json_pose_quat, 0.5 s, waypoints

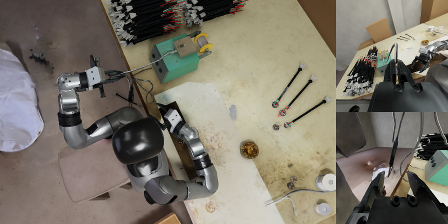R 87 155 121, -51 85 -10, 86 51 -6, 50. L 19 239 331, 95 -9 -30, -19 -93 -32, 4. Camera 14 -166 1153, 11 27 -96, 93 -38 0
{"right": {"position": [0.087, 0.155, 0.121], "rotation": [0.593, -0.385, -0.634, -0.314], "gripper": 0.050}, "left": {"position": [0.019, 0.239, 0.331], "rotation": [0.074, -0.785, 0.177, -0.589], "gripper": 0.004}}

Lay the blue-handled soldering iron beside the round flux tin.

{"right": {"position": [0.043, 0.215, 0.131], "rotation": [0.631, -0.457, -0.564, -0.273], "gripper": 0.040}, "left": {"gripper": 0.000}}
